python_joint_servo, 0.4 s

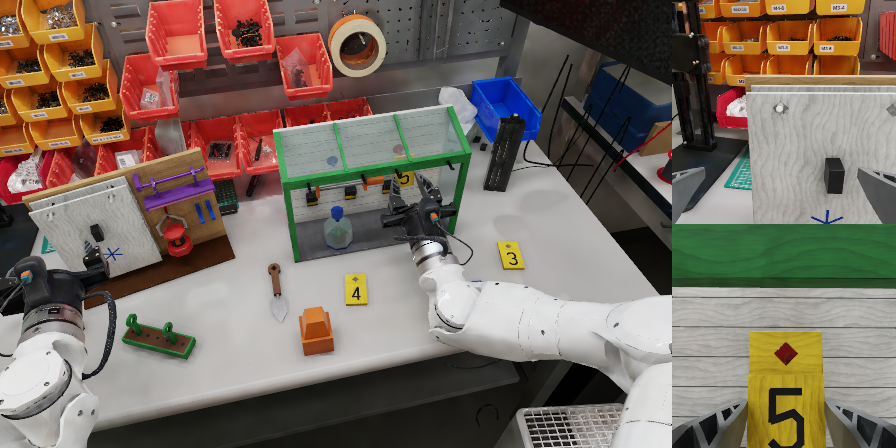R joints -8 -48 -28 -86 73 -43 -47, 691 -167 145, 97 12 22, 12 -99 1, 41. L joints 106 -43 -114 -132 -65 32 42, 505 438 211, 93 33 -16, 33 -94 0, 82. Camera -8 10 774, 69 -3 -73, -8 -100 -3
right.servo_j([-0.140, -0.832, -0.488, -1.494, 1.270, -0.753, -0.815])
right.gripper.move(0.041)
left.servo_j([1.855, -0.742, -1.985, -2.298, -1.139, 0.567, 0.734])
left.gripper.move(0.082)

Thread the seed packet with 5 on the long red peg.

right.servo_j([-0.180, -0.843, -0.440, -1.452, 1.269, -0.742, -0.785])
right.gripper.move(0.000)
left.gripper.move(0.083)
